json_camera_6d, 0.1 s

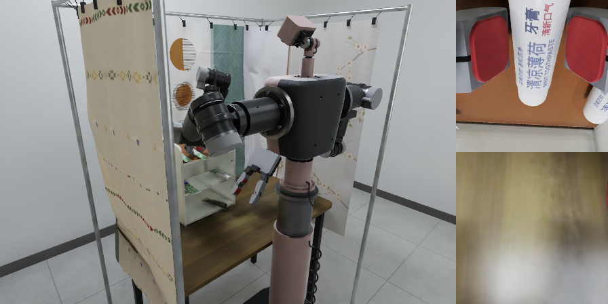R 74 221 1388, -50 85 -14, -65 -27 71, 106. L -161 2 1368, -37 65 66, -73 24 -64, 24. Camera 805, 0 -94 -34
{"right": {"position": [0.074, 0.221, 1.388], "rotation": [-0.573, -0.449, -0.686, -0.647, -0.266, 0.715], "gripper": 0.106}, "left": {"position": [-0.161, 0.002, 1.368], "rotation": [0.575, 0.720, -0.390, -0.730, 0.236, -0.641], "gripper": 0.024}}

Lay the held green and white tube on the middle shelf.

{"right": {"position": [0.076, 0.223, 1.387], "rotation": [-0.573, -0.449, -0.686, -0.647, -0.267, 0.715], "gripper": 0.106}, "left": {"position": [-0.161, 0.002, 1.368], "rotation": [0.575, 0.719, -0.391, -0.731, 0.235, -0.641], "gripper": 0.024}}
